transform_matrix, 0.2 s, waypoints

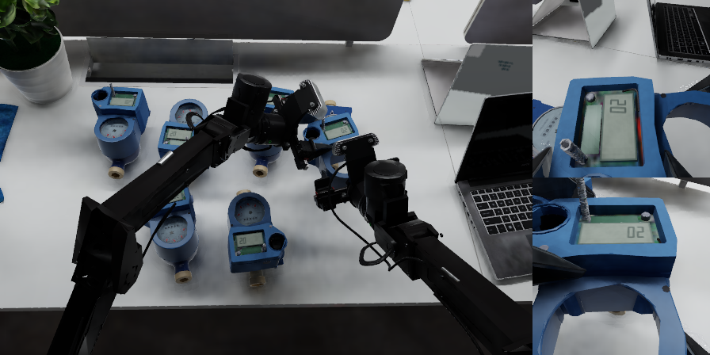R 443 -170 143, 82 20 -53, 30 -95 10, 87. L 506 -122 168, 26 -88 -40, -95 -30 3, 69. Camera -1 0 871, 50 -2 -87, 3 -100 4
right matrix: 0.487 0.301 0.820 0.443 0.242 -0.949 0.205 -0.170 0.839 0.098 -0.535 0.143; gripper: 0.087
left matrix: 0.150 -0.953 0.262 0.506 -0.371 -0.300 -0.879 -0.122 0.917 0.035 -0.398 0.168; gripper: 0.069

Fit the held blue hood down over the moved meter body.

right matrix: 0.481 0.310 0.820 0.447 0.245 -0.946 0.213 -0.169 0.842 0.098 -0.531 0.140; gripper: 0.088
left matrix: 0.150 -0.953 0.261 0.505 -0.371 -0.299 -0.879 -0.122 0.917 0.035 -0.398 0.168; gripper: 0.048
